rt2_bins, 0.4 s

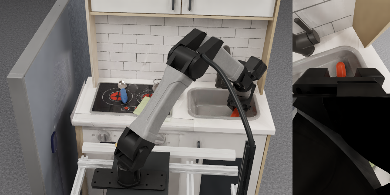R 405 -340 28, 65 -13 -75, -32 -94 -11, 18. Camera -828 -105 914, 82 6 -56, 7 -100 0

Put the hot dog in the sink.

0 128 129 127 128 128 128 239
